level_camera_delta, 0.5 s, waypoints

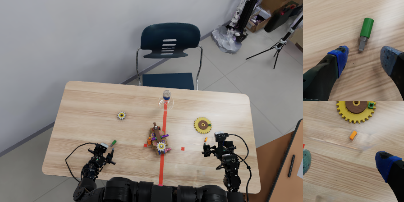R 327 1099 298, -10 77 63, 99 0 16, 77. L -225 1224 304, 34 58 74, 90 4 -44, 40. Camera 1249, 1 90 44, 100 -1 0

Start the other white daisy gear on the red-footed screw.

R500500500500500500499 L503512509501500500501
